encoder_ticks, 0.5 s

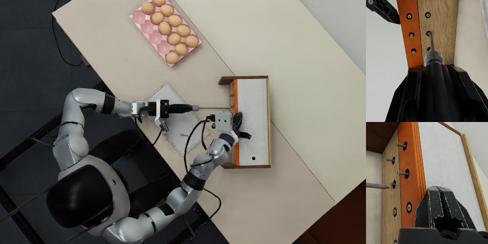R joints -64 -16 19 30 -14 32 27, 475 -53 130, 79 35 -50, 60 -57 56, 0. L joints -34 54 -61 -2 37 13 20, 349 61 69, 83 -56 -6, -2 8 -100, 26. Camera 288 -3 1221, 2 3 -100, 83 -56 0
1324,1865,2266,2390,1892,2415,2359,0,1657,2657,1352,2025,2472,2200,2278,26

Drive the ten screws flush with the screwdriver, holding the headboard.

1331,1872,2271,2403,1896,2425,2372,0,1708,2650,1440,2062,2163,1992,2292,0
